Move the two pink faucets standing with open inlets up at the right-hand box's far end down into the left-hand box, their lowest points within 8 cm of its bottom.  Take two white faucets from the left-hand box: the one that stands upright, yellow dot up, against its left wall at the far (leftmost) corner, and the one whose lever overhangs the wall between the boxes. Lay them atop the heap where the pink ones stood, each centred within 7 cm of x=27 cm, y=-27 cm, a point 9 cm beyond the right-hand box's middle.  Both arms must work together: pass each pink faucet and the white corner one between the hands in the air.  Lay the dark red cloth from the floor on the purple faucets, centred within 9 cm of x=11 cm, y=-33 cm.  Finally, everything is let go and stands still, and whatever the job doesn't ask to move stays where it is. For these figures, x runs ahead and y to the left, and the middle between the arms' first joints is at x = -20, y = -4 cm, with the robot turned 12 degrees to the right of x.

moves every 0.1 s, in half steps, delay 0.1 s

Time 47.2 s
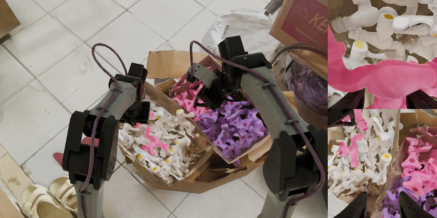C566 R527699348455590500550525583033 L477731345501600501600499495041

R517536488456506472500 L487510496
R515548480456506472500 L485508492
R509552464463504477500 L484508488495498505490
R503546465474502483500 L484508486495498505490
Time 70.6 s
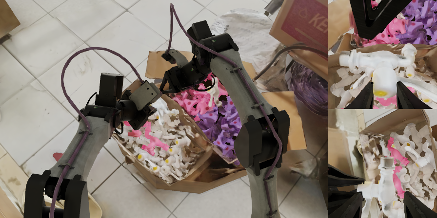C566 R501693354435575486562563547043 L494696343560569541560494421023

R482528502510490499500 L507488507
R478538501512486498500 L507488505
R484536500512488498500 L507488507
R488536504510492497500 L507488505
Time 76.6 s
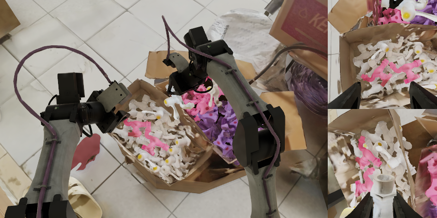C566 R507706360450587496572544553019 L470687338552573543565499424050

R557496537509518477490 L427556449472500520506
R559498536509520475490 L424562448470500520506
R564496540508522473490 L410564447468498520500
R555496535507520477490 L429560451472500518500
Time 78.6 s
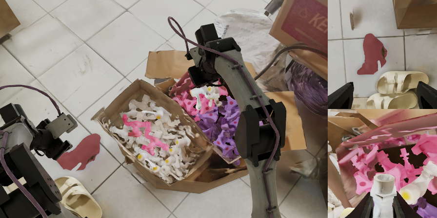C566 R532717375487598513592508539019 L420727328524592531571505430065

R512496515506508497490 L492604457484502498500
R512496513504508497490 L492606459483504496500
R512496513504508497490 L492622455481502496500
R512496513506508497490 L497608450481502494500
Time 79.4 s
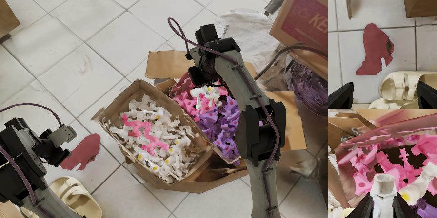C566 R532717375487598513592507539019 L413751328523592531571506430065

R512494513506508497490 L507598461485502496500
R512494513506508497490 L510598468487502496500
R512494513506508497490 L512614468485502496500
R512494513504508497490 L519598461483502494500
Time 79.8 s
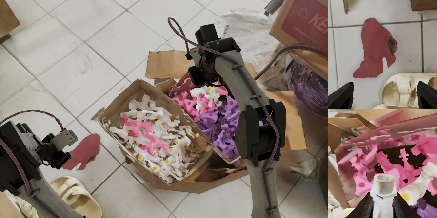C566 R532717375487598513592507539019 L410763329522592531571506430065

R512494513504508499490 L529596462483502494500
R510494511504508499490 L534596467483502494500
R510494511504506499490 L538610471483502494500
R508494511504506499490 L542598464483500492500
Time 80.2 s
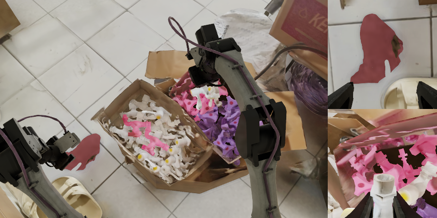C566 R533717375487598513592507538019 L410774331522592532571507430065

R508494511504506499490 L545590460481500492500
R508494511504506499490 L541578460481498492500
R508494511504506499490 L539574462481498492500
R508494511504506499490 L543572456481498492500
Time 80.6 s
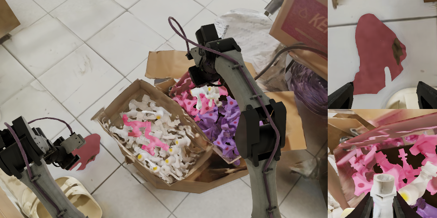C566 R533717375487598513592507538019 L412784333522592532570508429065

R508494511504506499490 L541566448479498493500
R508494511504504499490 L541562444479496491500
R505494509 L539558444479498491500
R501494508 L537556445479498493500
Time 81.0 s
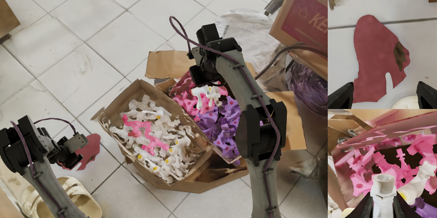C566 R533717376488598514593507536019 L413788335522592532570508429065

R499494506 L539554444479498491500
R497494506 L541556442477498491500
R499494506 L540552440477498491500
R499494506 L538546436477498491500
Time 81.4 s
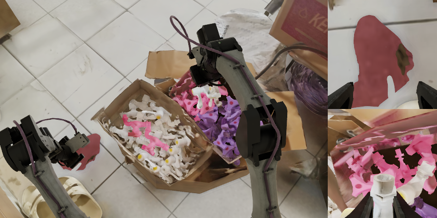C566 R534717376488598514593506536019 L414791336522592533570509429065

R499496504 L538542434477498491500
R499496504 L535540433477498491500
R499496504 L535540433477498491500
R499496504 L535540433477498491500
R499496504 L535540433477498491500
R499496504 L535540433477498491500
R499496504 L534536439479498493500
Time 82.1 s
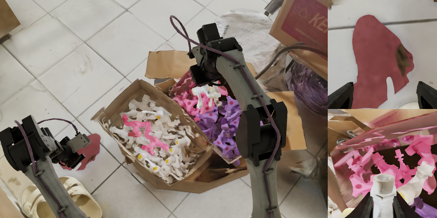C566 R534716376488598515593506536019 L414793336522592532570508429065

R498498502 L526524452483500494500
L515510474489500495500
L507502489
L505500491
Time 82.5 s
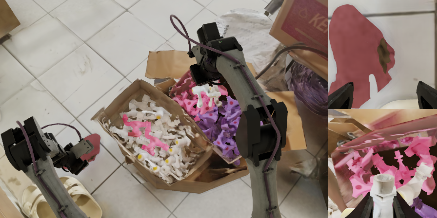C566 R534716377488598515593506536019 L417797330524594526571501429065

L505500493
L505500493
L503500494
L503500494
L503500494
L503500494
L503500494
L503500496
hold
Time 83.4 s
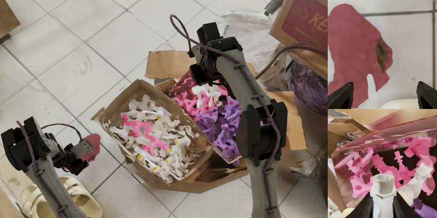C566 R534716377488598516593506536019 L418797329525594525571500429065

hold
hold
hold
R500514500 L507526509
R500526502 L512546517
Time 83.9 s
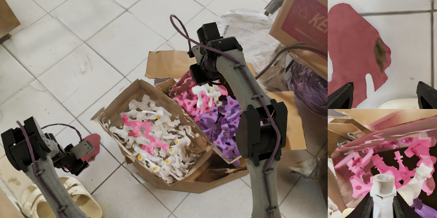C566 R534716377488598516593506536019 L418797329525594524571499429065

R500532502 L517560520
R499530504 L518556516
R499524506 L510538513
R497524506 L502528516
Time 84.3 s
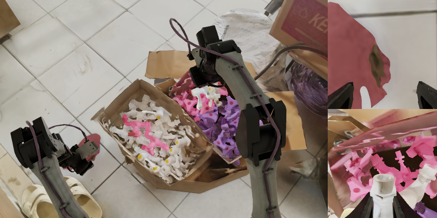C566 R534720377488598515593506536019 L421806330526594522570497429065

R499526506 L498522518
R499526504 L500522516
R501526504 L502522514
R498524502 L503520510
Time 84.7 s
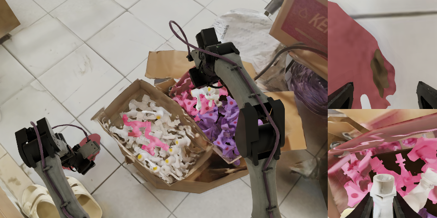C566 R533722377488598516593506536019 L422809332526594523570498429065

R498522502 L503520510
R498522502 L503518510
R500520502 L503516508
R500516500 L501512506
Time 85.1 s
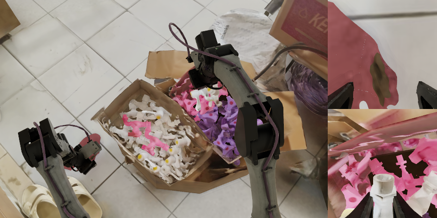C566 R533725378488598516593506536019 L422812333526594523570498429065

R500512500 L501508504
R500508500 L501504504
R500508500 L501504504
R500508500 L501504504
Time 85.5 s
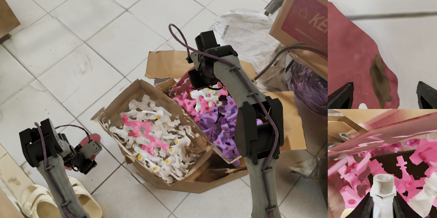C566 R533726378488598516593506536019 L422813333526594523571498429065

R500508500 L501504504
R500508500 L501504504
R500506500 L501504504
R500506500 L500504502
R500506500
R500506500
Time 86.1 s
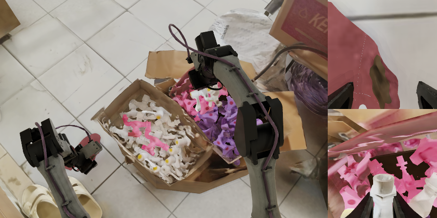C566 R533726378488598516593506536019 L423813333525594524571499429065

R500506500
R500506500
R500506500
R500506500
R500506500
R500506500
R500506500
R500504500
hold
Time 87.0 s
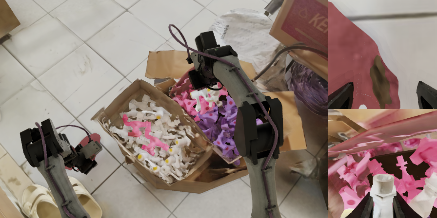C566 R534726378488598515593506536019 L422813333525594524571499429065

hold
hold
hold
hold
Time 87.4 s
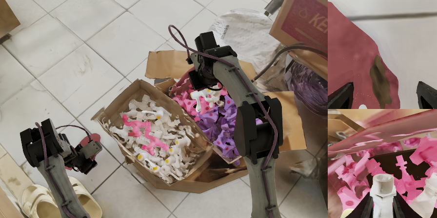C566 R534727378488598515593505536019 L422813333525594524571499429065

hold
R498498500500500500517 L500500500500500500460
R498496500500500500517 L500500500500500500460
R500496500500500500515 L500500500500500500460
R500494502 L502500498500500500472
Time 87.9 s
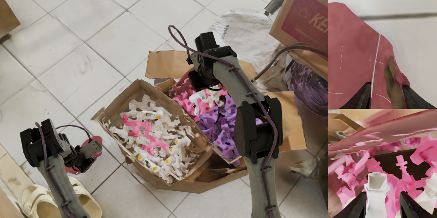C566 R534727378489598515593506536035 L422813334525594524571500429028

R500494502 L502500498500500500474
R500494502 L502500498500500500474
R500494502 L502500498500500500474
R501466496 L488454485
R505440489 L476408473
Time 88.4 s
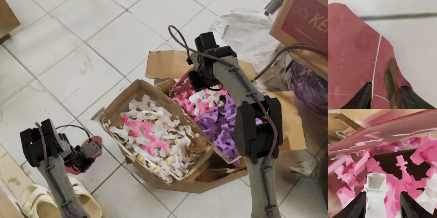C566 R534727378489598515593506536035 L422813334525594525571500429027

R515412480 L464362473
R527392472 L440334492506502503490
R523398477 L442372520511504507490
R545376472508500503500 L461378509509506505490
